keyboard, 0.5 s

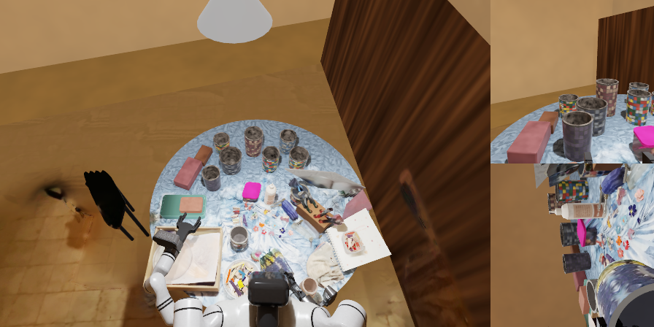R 136 1265 306, -58 17 80, 4 98 -19, 10. L -257 1197 525, 29 28 92, 95 -1 -30, 62. Camera 1432, -1 83 56, 100 1 0

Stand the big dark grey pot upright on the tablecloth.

R> d18 r18 w29 k18 q9 x10
